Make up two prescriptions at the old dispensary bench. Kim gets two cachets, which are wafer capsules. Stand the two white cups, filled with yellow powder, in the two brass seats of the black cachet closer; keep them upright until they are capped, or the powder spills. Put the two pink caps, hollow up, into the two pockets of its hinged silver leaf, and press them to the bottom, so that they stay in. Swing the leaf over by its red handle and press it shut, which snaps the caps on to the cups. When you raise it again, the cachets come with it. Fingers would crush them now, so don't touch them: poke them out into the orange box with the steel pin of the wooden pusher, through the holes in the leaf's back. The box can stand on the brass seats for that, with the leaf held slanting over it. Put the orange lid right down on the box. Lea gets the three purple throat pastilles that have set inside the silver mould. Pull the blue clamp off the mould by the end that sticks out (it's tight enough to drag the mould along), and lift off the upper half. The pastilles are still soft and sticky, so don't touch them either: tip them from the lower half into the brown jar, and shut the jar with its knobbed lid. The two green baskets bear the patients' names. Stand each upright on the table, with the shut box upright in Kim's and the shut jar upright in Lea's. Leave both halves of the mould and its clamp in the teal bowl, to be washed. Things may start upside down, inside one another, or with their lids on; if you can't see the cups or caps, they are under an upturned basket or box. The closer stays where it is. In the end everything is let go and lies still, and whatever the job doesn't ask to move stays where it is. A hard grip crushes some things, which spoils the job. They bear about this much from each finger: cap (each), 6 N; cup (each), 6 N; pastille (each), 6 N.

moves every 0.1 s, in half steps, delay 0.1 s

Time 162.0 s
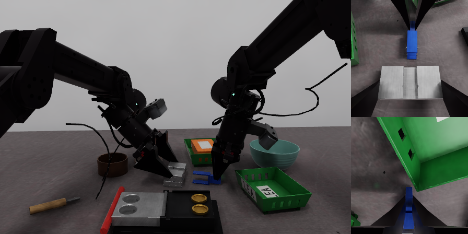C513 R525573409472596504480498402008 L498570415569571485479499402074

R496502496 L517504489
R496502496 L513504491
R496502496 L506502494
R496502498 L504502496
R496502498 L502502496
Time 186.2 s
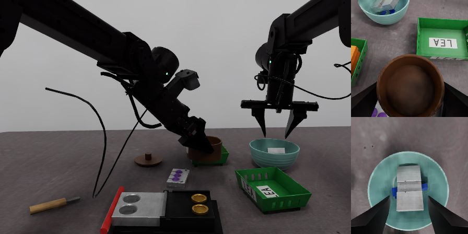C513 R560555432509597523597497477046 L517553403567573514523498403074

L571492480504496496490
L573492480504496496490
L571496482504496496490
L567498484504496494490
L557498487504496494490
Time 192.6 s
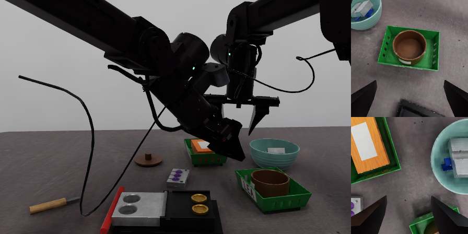C513 R534550424506597524598499479055 L522548384564574520531499405083

R437512476498500496500 L437458472
R455510481 L461468486
R461514484 L461474482500498500500
R455516485 L447472473500496500500
R437522478 L438460470
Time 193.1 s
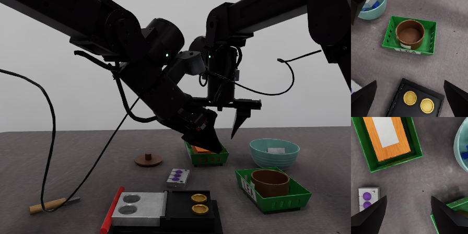C513 R522551421506597524598499479055 L511542379564574522534499406083

R455516481 L459470484
R463520486 L459478480500498500500
R463526490500502496500 L449478475
R455530485 L447468475500498500500
R457526486 L457472480
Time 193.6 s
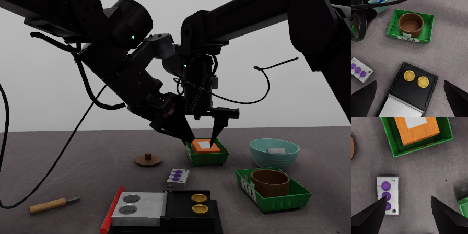C513 R507557415506597523598498480055 L497534374563573525538499407083

R478514495 L477488485
R490516501 L481490487498500500500
R490520501 L477490487
R486524499 L477486487
R488520497 L481486487
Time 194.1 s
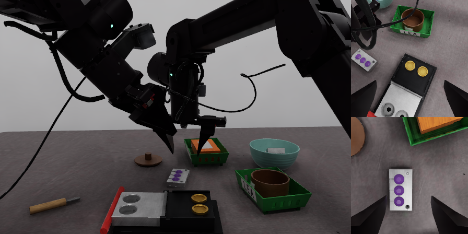C513 R503559414506597523598499480055 L492532371562574525539499408083

R492518498 L485490487500500498500
R494518498 L485490489
R496520500 L486490491
R494520498 L486488491
R496516498 L488490491
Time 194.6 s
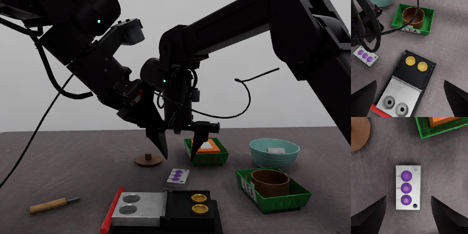C513 R500562413506597523598499480055 L489531370563574526540498408083

R500512500 L494492492
R504510502 L498496494
R504508502 L498494494
R504508502 L498494496
R506506502 L500494496
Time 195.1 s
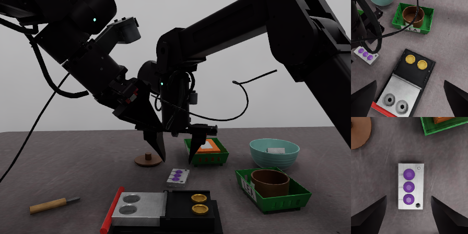C513 R499563413506597523598498480055 L487530369563574526539498408083

R504504500 L500496498
hold
hold
hold
hold
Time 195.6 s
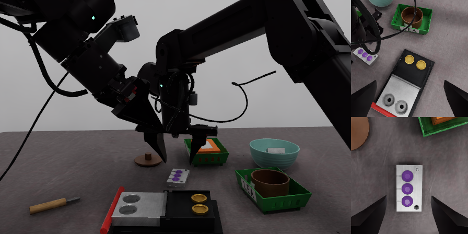C513 R499564413508597524598497480055 L487530369563573525539498408083

hold
R500522504
R502544508
R501550510
R501540512
R497522512
R498514508
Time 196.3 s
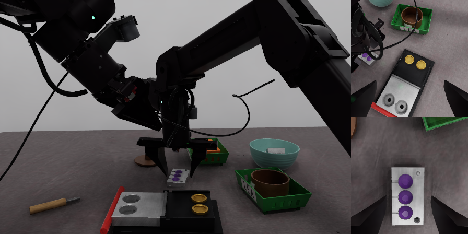C513 R500572414509597523598496479055 L487530369563573525539498408083

R500508504
R500504504
R500502504500498502473
R500502504500498502473
R500500502500500502485
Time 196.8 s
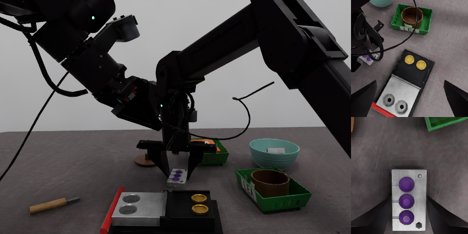C513 R500574415508597523598497480042 L487530369563573525539498408083

R500500502500500502489
R500500502500500502489
R500500502500500502489
R500482502
R500462500
R514434495506504496490
R529414490512508495490
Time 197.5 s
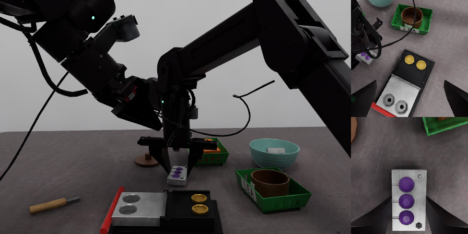C513 R500571415508597523598497479040 L487530369563573525539498408083

R551408489516512493490
R565416488519514491490
R575438486517516491490
R575450486517514491490
R556462493514510495490
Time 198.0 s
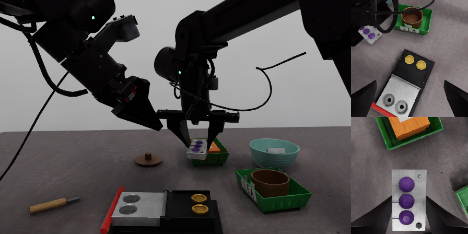C513 R513554412514594532596495471040 L487530369563573525539498408083

R558468495516510495490
R567472492516512495490
R562474494514510495490
R562480496516510495490
R567488492518510493490
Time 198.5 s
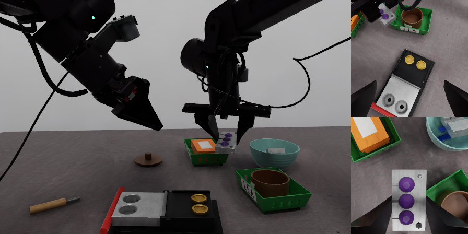C513 R527550408520590538593495463040 L487530369563573525539498408083

R560490493516508493490
R558494497516508495490
R554500497516508495490
R552500497516508495490
R536494502514506495490
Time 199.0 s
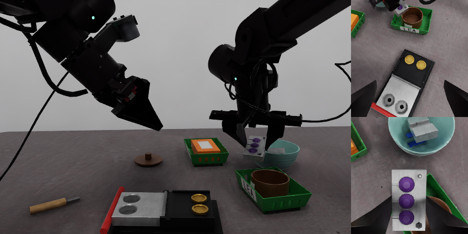C513 R542552405525586544590495457040 L487530369563573525539498408083

R526496503512504497490
R522500503510504497490
R520502503510504497490
R516498505510504497490
R514494505510502497490
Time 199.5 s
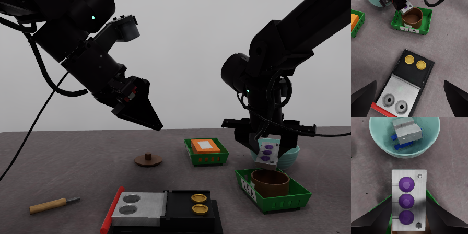C513 R547556404528584546589496454040 L487530369563573525539498408083

R514494505510502497490
R516494503508504496490
R514494505508504496490
R512492505508504496490
R506488506508502498490
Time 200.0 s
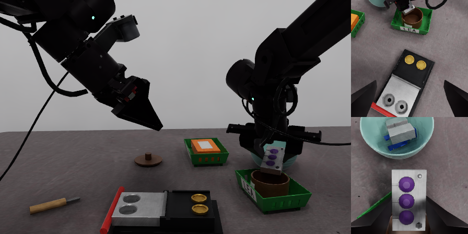C513 R550558403530583548588496453040 L487530369563573525539498408083

R504484506506502498490
R504484504506502498490
R504486504
R504486504
R502490504
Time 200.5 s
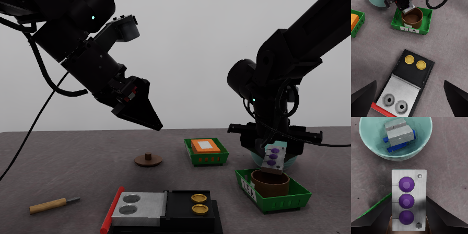C513 R551557403530582549588497452040 L487530369563573525539498408083

R500492502
R500494502
hold
hold
hold
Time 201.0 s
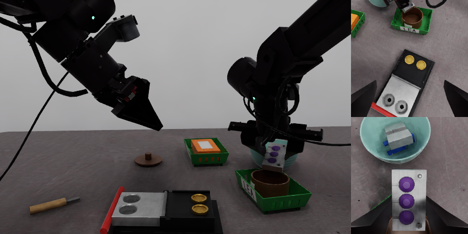C513 R551556404531581550587497452040 L487530369563573525539498408083

R498498500510500495490
R498494498521500489490
R498494496525500487490
R498492498527500487490
R500492500529502488490
R500490500529502488490
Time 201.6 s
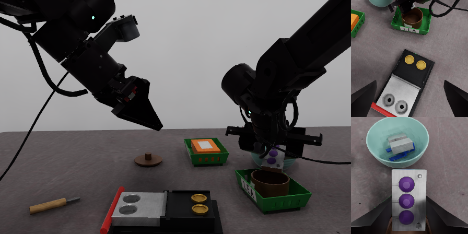C513 R550555402537569562588497452040 L487530369563573525539498408083

R500490500529502486490
R500490500527500485490
R500492498527500485490
R500494498527500485490
R498494498529502486490
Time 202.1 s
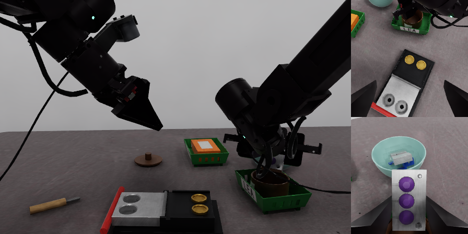C513 R549553400544547576587499451040 L487530369563573525539498408083

R498494498527502483490
R498494496527500483490
R498496496527500485490
R496496496527500485490
R496494496527500485490
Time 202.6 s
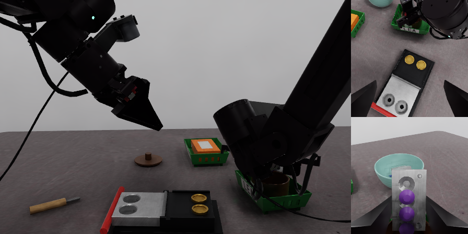C513 R548553399548527583587499450040 L487530369563573525539498408083

R496494496527500485490
R496494494527498485490
R496492496519498491490
R498490498508498496490
hold
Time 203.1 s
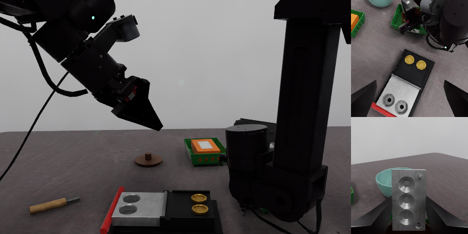C513 R548552397551506586586500449040 L487530369563573525539498408083

R498506500496496496490
R498506500498496498490
R496506500498496498490
R496504502
R496502502
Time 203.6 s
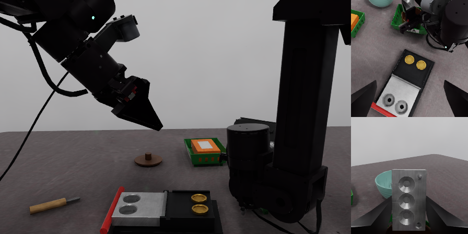C513 R548551397551506586586500449040 L487530369563573525539498408083

hold
hold
hold
hold
R500484502498496498490
R502468502496494498490
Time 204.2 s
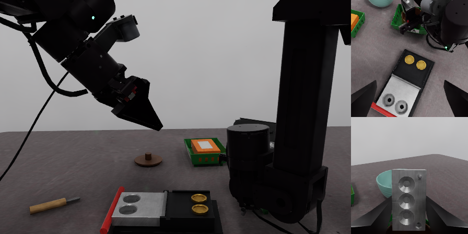C513 R547551397550506586587499450040 L487530369563573525539498408083

R503468512488484493490
R507480520479476487490
R505490526473468482490
R502494528473466482490
R502496528473466482490
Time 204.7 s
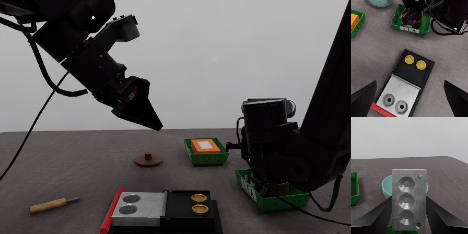C513 R549545401536514592593488466040 L487530369563573525539498408083

R504496528475466483490
R504496530475466483490
R502494530477466485490
R502494528477464485490
R502494528477464485490
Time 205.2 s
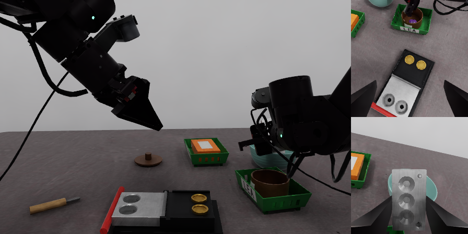C513 R551546408514531594596471495040 L487530369563573525539498408083

R502494530477464485490
R502494530477466485490
R500494528477464485490
R502496528477464485490
R503500526477464485490
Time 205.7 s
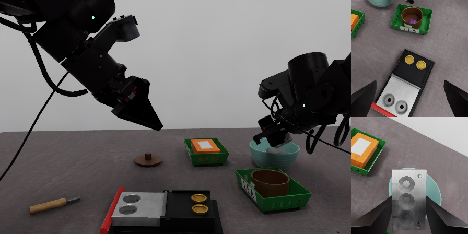C513 R552546414495549587589462526040 L487530369563573525539498408083

R503500526477464485490
R503500526477464485490
R505502524477464485490
R503504522477464485490
R503506522475464485490
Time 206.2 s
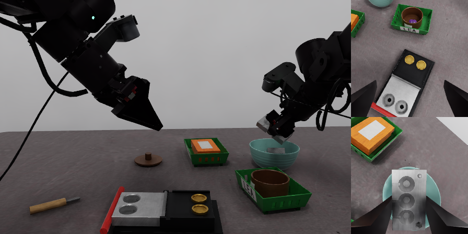C513 R555547421481567572573461556040 L487530369563573525539498408083

R503506522475464487490
R503508518475464487490
R503510516475464487490
R501512516475464487490
R503514514475464489490
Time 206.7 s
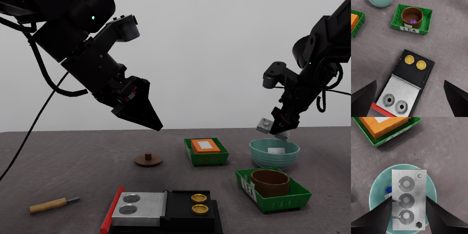C513 R557549428475582551550466580040 L487530369563573525539498408083

R503516512473464488490
R500510502482476495490
R498510496482480495490
R498508502482480495490
R500512504482480493490
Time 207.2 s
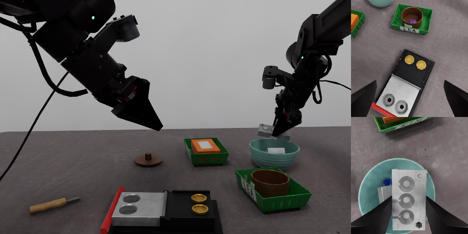C513 R558552431473591532529476593040 L487530369563573525539498408083

R498510494486486497490
R498510494488488497490
R498508500486486495490
R500514500484482493490
R498516494482482493490
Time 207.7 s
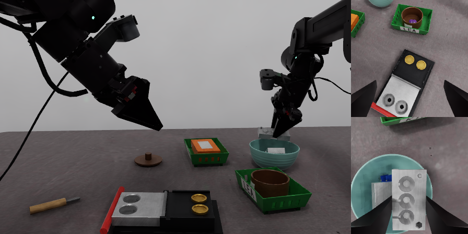C513 R559555434475594522517482597040 L487530369563573525539498408083

R497510490486490497490
R497504488492496502490
R497500490
R496498492
R496496494
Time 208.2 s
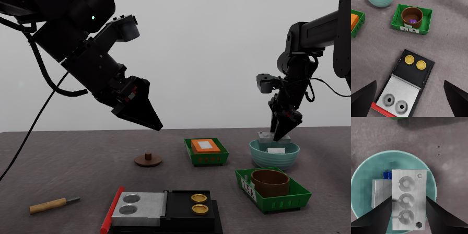C513 R559557433477596514510488599040 L487530369563573525539498408083

R496496496
R496496496
R496498496
R498498498
R498500498
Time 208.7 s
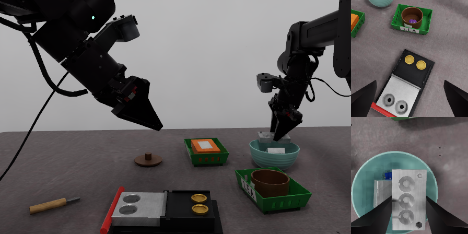C513 R559556433476596514511488599040 L487530369563573525539498408083

hold
hold
hold
hold
R498504502
R498510502
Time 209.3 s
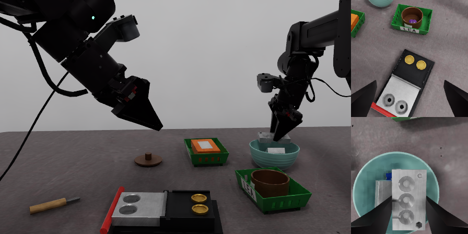C513 R559557432476596513511489599040 L487530369563573525539498408083

R498514502
R498510502
R498504504
R498502504
hold
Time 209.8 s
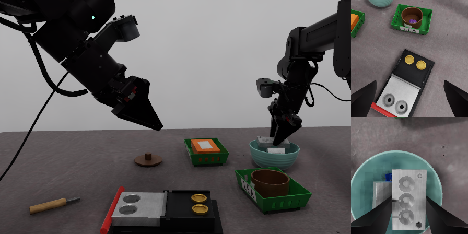C513 R559560433475596513511489599040 L487530369563573525539498408083

hold
R498498500500500498514
R498498500500500498510
R498498500500500498505
hold
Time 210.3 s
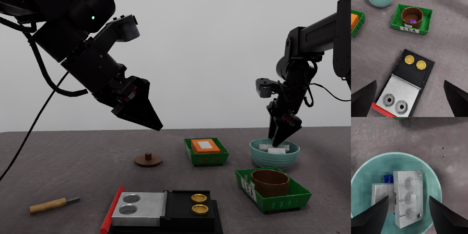C513 R558559433475596513510489599049 L487530369563573525539498408083

hold
hold
hold
hold
hold
hold
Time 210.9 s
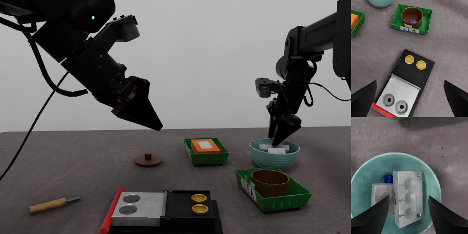C513 R558559433476596514510489599049 L487530369563573525539498408083

R504482498 L497508518500496500500
R506464496500502502500 L494516536502494500500
R511448487498504506500 L493524556502492500493
R513442477496508508500 L492528566502492500493
R509446476495508510500 L493524560502494498500
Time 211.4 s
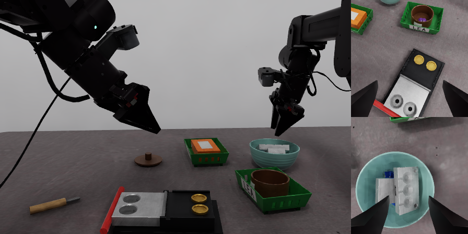C513 R560552432476596515512488599049 L486534376561574528543498410079

R510446470495508510500 L493524560502494498490
R512446463495508512500 L494524564502494498490
R518444459495508512500 L492528568502492498495
R521452451497510512500 L492528568502492498491
R523462445497508512500 L492528570502492498491
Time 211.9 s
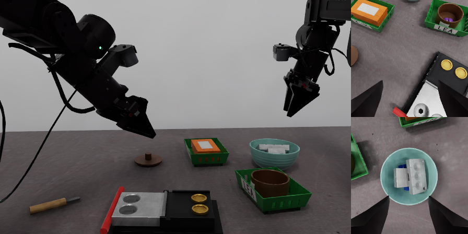C513 R564538425472595514520491598049 L483541392559573533550499413066

R523466447499508512500 L492528568502494498495
R525478447499508512500 L492530568502494498490
R527490443499508512500 L492530568502492498490
R527496445499506510500 L492530566502492498495
R522506457501504510500 L492530566500492498490
